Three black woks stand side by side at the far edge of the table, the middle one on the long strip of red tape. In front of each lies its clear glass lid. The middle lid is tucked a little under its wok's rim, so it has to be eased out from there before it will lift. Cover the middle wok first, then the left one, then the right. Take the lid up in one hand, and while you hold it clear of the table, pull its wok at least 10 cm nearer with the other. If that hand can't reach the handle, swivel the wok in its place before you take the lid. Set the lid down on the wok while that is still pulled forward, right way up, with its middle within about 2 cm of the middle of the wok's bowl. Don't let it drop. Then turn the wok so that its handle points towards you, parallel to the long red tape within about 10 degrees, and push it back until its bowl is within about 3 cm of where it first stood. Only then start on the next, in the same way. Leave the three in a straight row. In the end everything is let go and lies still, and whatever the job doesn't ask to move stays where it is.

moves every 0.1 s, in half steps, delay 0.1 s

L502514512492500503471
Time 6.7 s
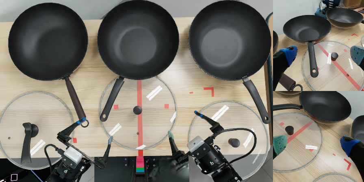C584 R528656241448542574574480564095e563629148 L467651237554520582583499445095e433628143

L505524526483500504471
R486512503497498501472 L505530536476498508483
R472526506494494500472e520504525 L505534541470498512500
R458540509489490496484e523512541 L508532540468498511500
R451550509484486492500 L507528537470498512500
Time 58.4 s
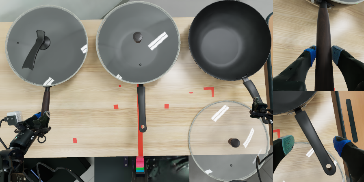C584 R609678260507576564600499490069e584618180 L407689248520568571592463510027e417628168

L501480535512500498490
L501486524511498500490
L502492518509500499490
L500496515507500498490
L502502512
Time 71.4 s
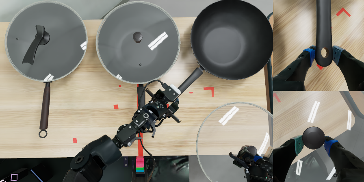C584 R590673217526584548587501451034e556627141 L532691262560569540569481430028e462637209

R504484512506496496490
R505486509504498495490
R503490508
R502494505
R503496503
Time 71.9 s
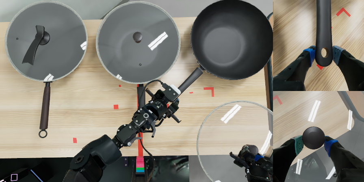C584 R590671218526583549588500452034e556627141 L532691262560570540569481430028e462637209

R503496503
hold
hold
hold
R500500511 L500500489500506500490
R499500519 L499500480500510500490
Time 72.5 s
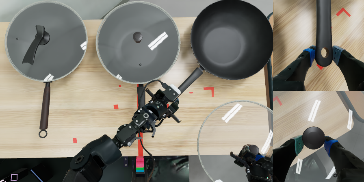C584 R591671218527583549588500452034e557627141 L532691262560570540569481430028e461637209

R496500543 L500504455499516502490
R492504559 L507504432500520500490
R491504567 L515500413500520500490
R489506567 L518500404496518499490
R491506565 L520502400496516499490
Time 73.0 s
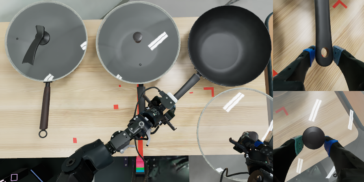C584 R590670231528581551588500452034e563631150 L529691255560570539565485426029e455639205

R491504567 L520502400495514496490e484526447
R493502568 L519502396494514498490e489528440
R494502569 L517502397493510497490
R494502569495500502490 L517502401493510497490
R493502568 L518500404493510495490
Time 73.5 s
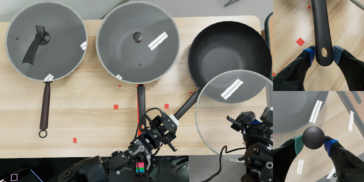C584 R589671248527582551588500453034e568635166 L530691237562569537563485424030e450644195

R494500571 L516500422493510497490
R496498569 L515500439494510498490e503512458
R496498569 L514500460494508498490e508510464
R494498569 L512500468493506497490
R491498572 L512502475494508498490
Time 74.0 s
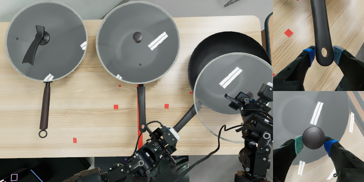C584 R588671264527582550588500452034e569635183 L531691228562569537562485423030e449646187

R490498569 L512502475494508498490
R492496546 L512502475494508498490
R497492542 L511502477494508498490
R497494540 L511502477494506500490
R495492545 L509500482496506500490e508504486
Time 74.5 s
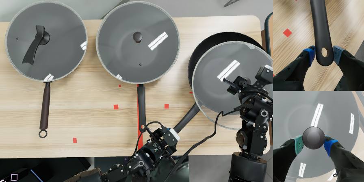C584 R588672275527584548587500451034e566634196 L531691227563569536561484422030e449646187

R493490540 L507500488e506504485
R496490526 L502500494
R496490522
R495490524
R493490528
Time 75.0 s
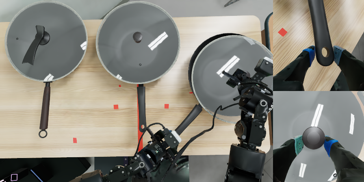C584 R587672281527584547587500451034e564633201 L532691225564570533559483421030e450646185

R493488528
R496488526
R496488526
R495488519
R494488515
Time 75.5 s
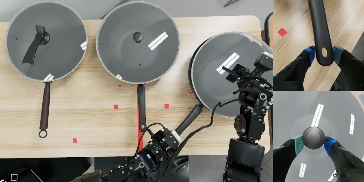C584 R587672284527584548587500451034e563631205 L532691224564570533559483421030e450646185

R494490510
R494490510
R494490510
R496488511
R496490509
R498494506
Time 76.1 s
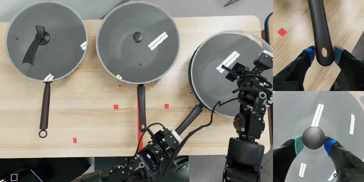C584 R587671286527583548588500452034e563631206 L532691224564570533559483421030e450646185

hold
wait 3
R497510501 L499500502500498500516
R495522502 L500500500500500500516
R492532503 L499500502500498500514
R493534502 L494500515503494499500
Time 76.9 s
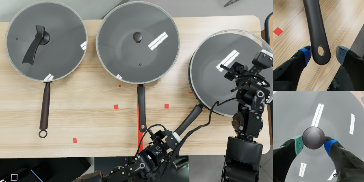C584 R586673286527583549588500452034e562631206 L533691222565570530557482420044e450646185

R498526499 L495498513
R500520500 L496500509
R500512500499500502520 L493486506500498500521
R499508497497500503520 L490472503500498500521
R498508493497500503517 L479458509502498501512
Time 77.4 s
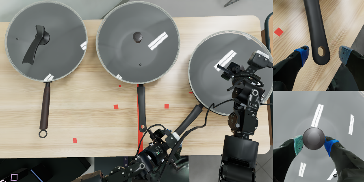C584 R586676288527581551588500452043e560632207 L533689223565570531558481421059e449646185

R494530476490500505500 L466456515
R491534475490500505500 L454458523504492501500
R491538473487500506500 L450464523504490501500
R492512476490500505514 L446470522504488501500
R491480484494500504514 L444474523504488501500
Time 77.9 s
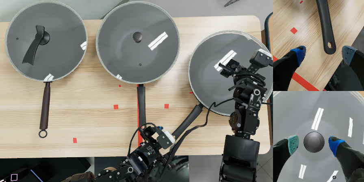C584 R586675288527581551588500453056e561632207 L524680226562570535562484423065e442645185

R479470470499502504508 L444476521503488503500
R470472456 L444480521503488503500e471490482
R456494442500502504500 L444480521503486503500e473490481
R454502441504504506500 L442482522503486503500
R451512438504506506500 L444480523503486503500
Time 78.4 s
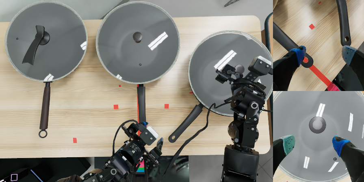C584 R580669281527580553587503451066e562635198 L510675232556570543570487430065e434642182

R451514438506506507500 L442482522502484505500
R446518440507506509500e452538436 L442482522502484505500
R452518440507506509500e439538437 L442482522503484503500
R448520441508508512500 L442482522503484503500
R453520439509508510500 L442482522503484503500
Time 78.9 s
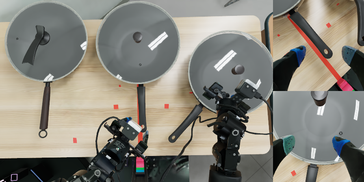C584 R570671267527577558583512446066e553643183 L497670237548571551579490440065e427638180

R454518441510508508500 L442482522505484504500
R456518442510510506500e426510430 L442482522505486504500
R455516444512510507500e420502430 L442482522502486505500
R452518442511508511500 L443480525504484506500
R458516443510508508500 L444480523505486504500e484484487
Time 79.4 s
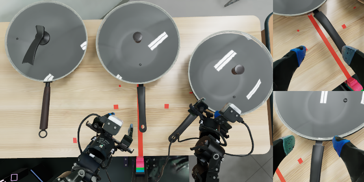C584 R559674254527572564578523442066e539645167 L483666243538572558587494450065e421633177

R455516444510508508500 L443484520503488503500
R450518442508506507500 L440484522503488503500
R453518445506506507500e480468436 L444482521503488503500
R468514462504502506500e505478459 L464488514503492503500
R476510469503502503500 L471490512503494503500
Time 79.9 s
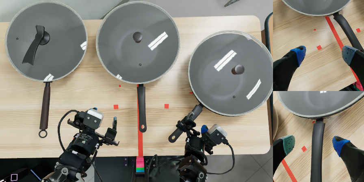C584 R549677242527567569573532440066e530640152 L470662247530572563592497460065e416628175

R478508470 L470490512
R472512467500502504500 L466488515503496503500
R476510473502502505500e512484475 L472492511503496503500
R483506483e526492484 L485496505
R489506485 L487498506
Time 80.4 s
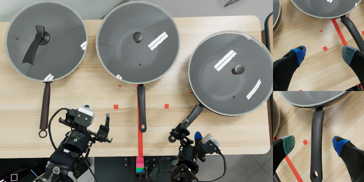C584 R544678237527565571571536439066e529636145 L464660250527571565593498463065e414625174

R489506485 L487496506500498500500
R488506482499502502500 L483496506
R485506483 L483496506501498503500
R485506483501502503500e511492489 L484496507
R487506484e517492490 L487496506502498501500
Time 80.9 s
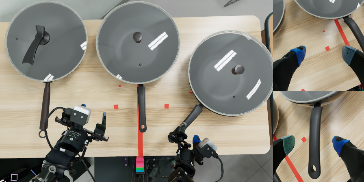C584 R542678234528565571570536439066e531634143 L461659250526571565593498464065e414624174

R492508488 L490498505
R494506493 L493500502
R496506494 L495500502
R496504494 L497498501
R496506494 L497498503
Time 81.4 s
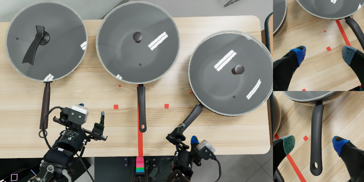C584 R541678233528564572570537440066e532634142 L460659251526571566594498465065e413624174

R498506495 L497498503
R500504496
hold
hold
hold
